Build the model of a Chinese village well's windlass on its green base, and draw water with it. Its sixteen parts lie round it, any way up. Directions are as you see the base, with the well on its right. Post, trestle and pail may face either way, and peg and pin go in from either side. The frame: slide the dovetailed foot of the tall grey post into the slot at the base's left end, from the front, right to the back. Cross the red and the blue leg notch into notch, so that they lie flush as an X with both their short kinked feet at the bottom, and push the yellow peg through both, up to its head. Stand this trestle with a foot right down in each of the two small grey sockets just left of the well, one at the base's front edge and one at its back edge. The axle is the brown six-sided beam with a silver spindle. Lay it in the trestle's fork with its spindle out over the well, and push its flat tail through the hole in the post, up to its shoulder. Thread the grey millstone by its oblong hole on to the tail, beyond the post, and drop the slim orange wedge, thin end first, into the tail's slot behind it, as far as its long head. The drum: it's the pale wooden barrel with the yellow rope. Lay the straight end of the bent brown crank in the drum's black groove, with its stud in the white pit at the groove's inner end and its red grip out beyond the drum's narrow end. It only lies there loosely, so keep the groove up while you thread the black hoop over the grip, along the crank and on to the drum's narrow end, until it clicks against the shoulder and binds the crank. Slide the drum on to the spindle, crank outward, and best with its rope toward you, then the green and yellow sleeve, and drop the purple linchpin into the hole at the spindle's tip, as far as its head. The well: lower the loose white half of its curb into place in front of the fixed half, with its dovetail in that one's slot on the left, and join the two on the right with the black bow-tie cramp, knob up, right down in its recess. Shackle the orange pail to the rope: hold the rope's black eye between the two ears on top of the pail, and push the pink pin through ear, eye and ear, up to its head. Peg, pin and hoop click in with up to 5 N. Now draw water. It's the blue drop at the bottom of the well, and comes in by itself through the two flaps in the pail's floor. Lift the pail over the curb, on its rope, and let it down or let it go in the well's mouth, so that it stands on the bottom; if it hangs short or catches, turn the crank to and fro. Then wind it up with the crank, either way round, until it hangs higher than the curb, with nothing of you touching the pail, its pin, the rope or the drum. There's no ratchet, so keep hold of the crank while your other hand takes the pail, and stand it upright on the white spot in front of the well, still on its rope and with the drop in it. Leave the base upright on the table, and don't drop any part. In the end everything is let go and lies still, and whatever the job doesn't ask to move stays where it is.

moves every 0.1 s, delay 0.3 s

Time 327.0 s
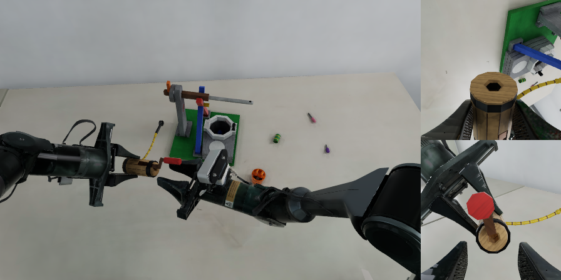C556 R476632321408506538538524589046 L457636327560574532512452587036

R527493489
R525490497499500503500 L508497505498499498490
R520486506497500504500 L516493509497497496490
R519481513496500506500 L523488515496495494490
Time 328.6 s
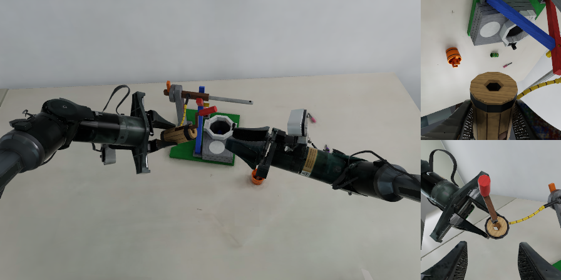C556 R511614333408500539535545582046 L479625341570564533488464593036

R506497516494502498500 L527488506495497493490
R504498516495503498500 L524489506495497494490
R497501514497503499500 L522489504495497494490
R492504512 L520490504495498494490
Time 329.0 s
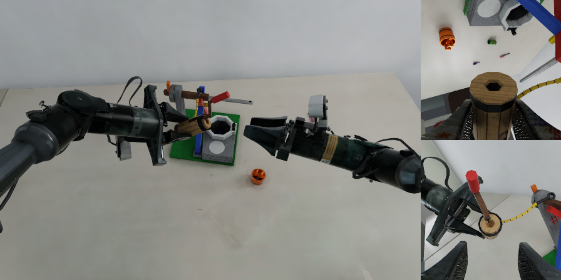C556 R518611338409505540537551577046 L487622343573560532483470594036

R489504510 L519491503496498495490
R490503509 L517493503497498496490
R494502507 L514494502497499496490
R498502506 L513494502497499496490
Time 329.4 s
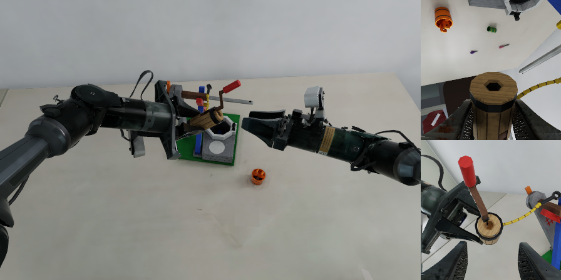C556 R517611341409508541539553575046 L493619345576557532479476595036

R500501505 L512494502497499496490
R500501504 L512494502497499497490
R500501504 L513494501498499497490
R500502504 L511494501498499497490
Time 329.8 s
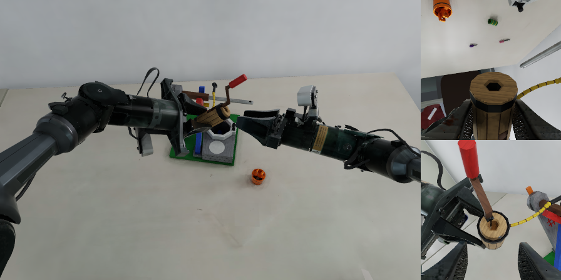C556 R515611342409508541539554575046 L497618345577556531477479595036

R500501503 L508496501
R500501502 L506497501
L505497501
L504497501
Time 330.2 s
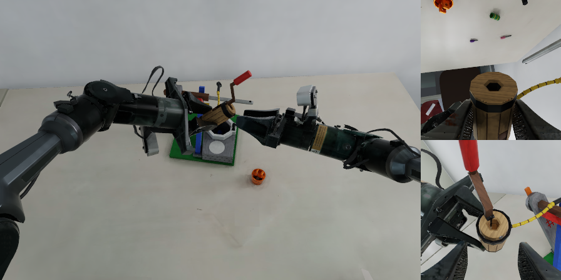C556 R515612343410508542540553575046 L499617346578554531475482595036

L504497501
L503498501
L502499500
hold
